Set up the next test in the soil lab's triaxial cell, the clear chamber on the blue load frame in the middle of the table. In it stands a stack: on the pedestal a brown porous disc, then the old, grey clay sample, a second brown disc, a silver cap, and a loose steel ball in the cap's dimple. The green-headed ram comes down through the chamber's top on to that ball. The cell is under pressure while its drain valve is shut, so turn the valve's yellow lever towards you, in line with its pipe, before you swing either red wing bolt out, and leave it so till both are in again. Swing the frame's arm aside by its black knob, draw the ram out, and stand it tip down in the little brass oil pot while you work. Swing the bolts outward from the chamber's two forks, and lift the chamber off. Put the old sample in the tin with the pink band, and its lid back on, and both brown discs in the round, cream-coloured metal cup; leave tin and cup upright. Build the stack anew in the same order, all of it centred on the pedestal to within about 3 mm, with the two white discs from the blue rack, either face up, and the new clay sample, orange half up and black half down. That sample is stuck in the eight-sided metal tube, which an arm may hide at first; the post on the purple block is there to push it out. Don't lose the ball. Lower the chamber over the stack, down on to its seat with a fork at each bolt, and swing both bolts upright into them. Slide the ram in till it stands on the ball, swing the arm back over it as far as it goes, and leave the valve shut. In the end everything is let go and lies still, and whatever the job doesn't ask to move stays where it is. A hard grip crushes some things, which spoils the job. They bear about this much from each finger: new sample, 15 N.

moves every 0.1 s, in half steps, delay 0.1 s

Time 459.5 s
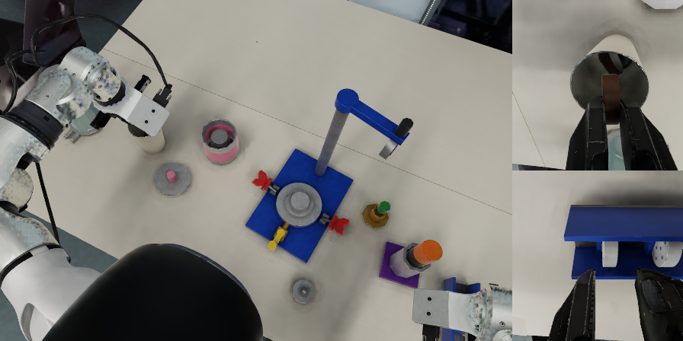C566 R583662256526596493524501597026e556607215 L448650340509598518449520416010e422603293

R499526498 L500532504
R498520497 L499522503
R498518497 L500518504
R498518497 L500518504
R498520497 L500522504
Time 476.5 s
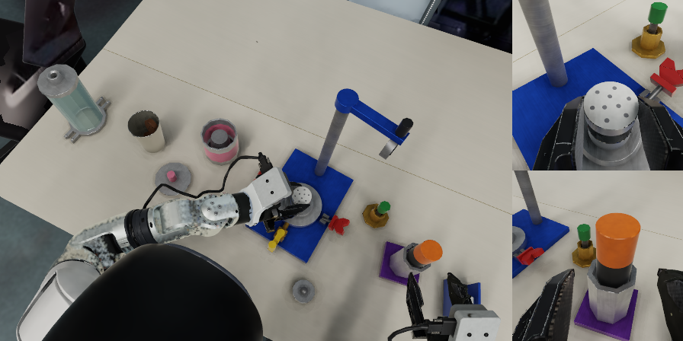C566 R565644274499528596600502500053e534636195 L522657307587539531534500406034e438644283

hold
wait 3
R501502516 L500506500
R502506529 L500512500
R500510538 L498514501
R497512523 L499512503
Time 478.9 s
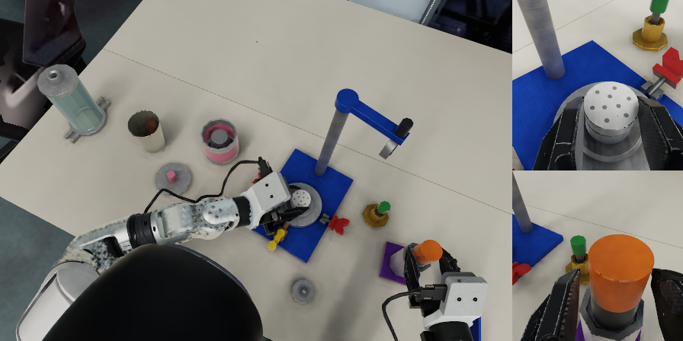C566 R566647284500528596600502500046e537639203 L522660307587539531534500406034e438644282

hold
R500500500500500500495 L500502500500500500517
R498500501500500500495 L500502500500500500517
R500500500499500498493 L500500500500500500511
R500500500499500498493
R498498501500500500493
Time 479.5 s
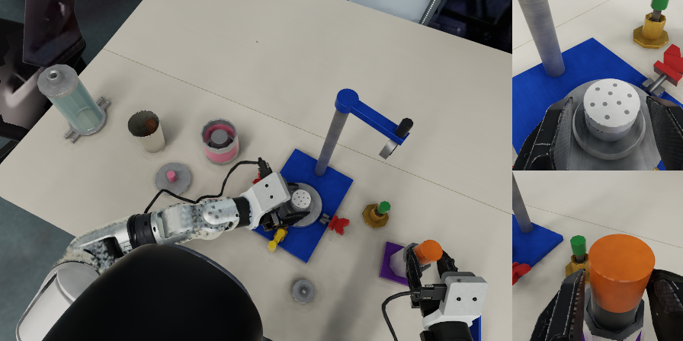C566 R566647284500528596600502500038e537639203 L522661307586539532534500406050e438644281

R498498501500500500493
R498498501500500500495
hold
hold
R500480500 L485488495
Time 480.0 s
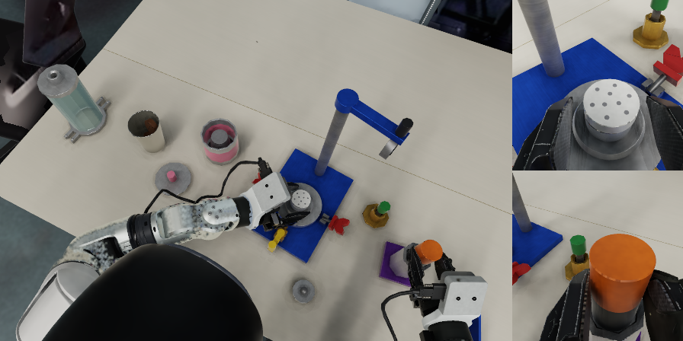C566 R566647284500528596600501499032e537639203 L522661307586539531534500406050e437644281

R500460500500500500507 L469478488
R474460516500492500500 L458470486
R448472530501484502500 L459468483
R452490525501486502500 L472476489
R452496525501486502500 L457492496499490498500
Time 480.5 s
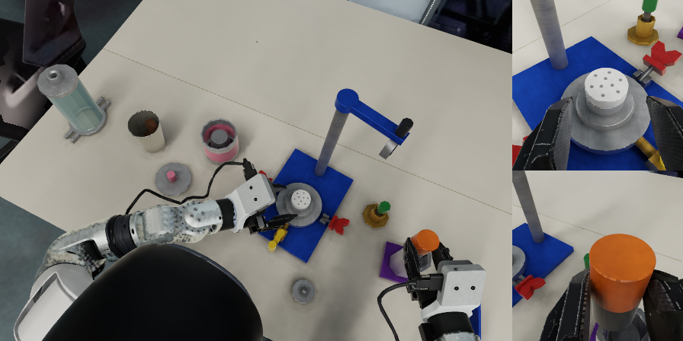C566 R561642287496529596600500504032e539638204 L515656304587539531533501406050e430642280

R450496529501484502500 L437504501499480498500
R448494530501484502500 L429506503502476499500
R445498529499482503500 L430496505504476495495
R442498531499482503500 L427498507505474497495
R446498531499484503500 L429500506505476497495
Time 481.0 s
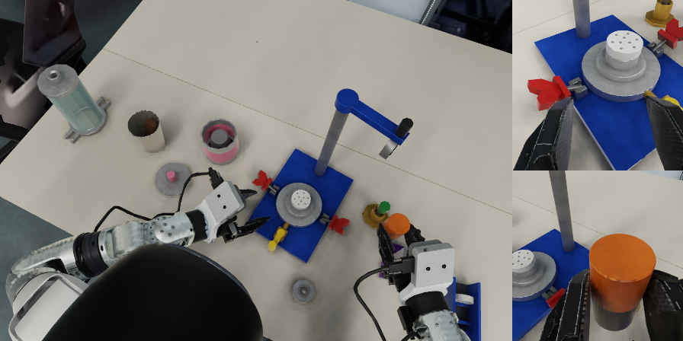C566 R551640293485528595599500516032e540638208 L501658304581540542547499412047e420640271

R443504530499484503500 L430496508507474496494
R443510530499482503500 L425498508507474496495
R447510528500484500500 L429502506506476499500
R448516530500484500500 L429500515506476499500
R447522532500482500500 L425504520506474499500
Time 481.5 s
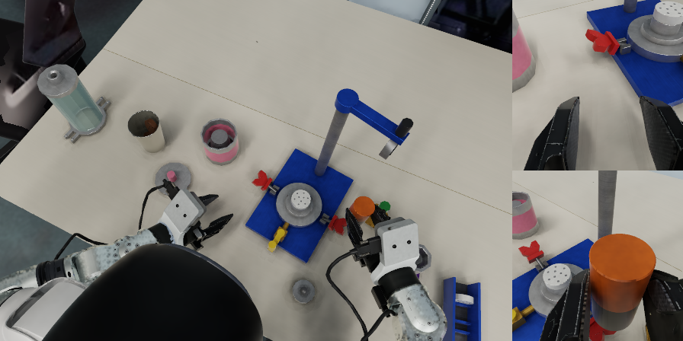C566 R539641300472528592596501529032e540639214 L485660305572538558563499423041e411634260

R453520531500484500500 L430510520504476500500
R452522529500484500500 L430512527504476500500
R448522527500482500500 L430512531503476501500
R450520526500482500500 L432516530501476502500
R464516518498486501500 L453512519500484500500
